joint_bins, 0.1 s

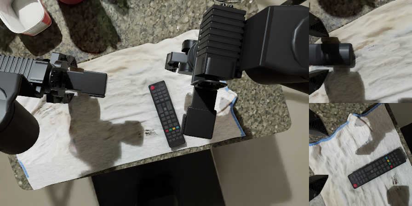R joints -28 -60 44 -132 28 -9 99, 285 -183 121, -4 -2 -100, 38 92 -3, 76. L joints -67 39 -102 -124 -13 67 -66, 333 106 20, 0 0 -100, -94 35 -1, 66. Camera 254 -94 717, -4 1 -100, -23 -97 0

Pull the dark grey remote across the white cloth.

117 128 141 129 128 127 129 177 128 128 128 128 128 129 128 86
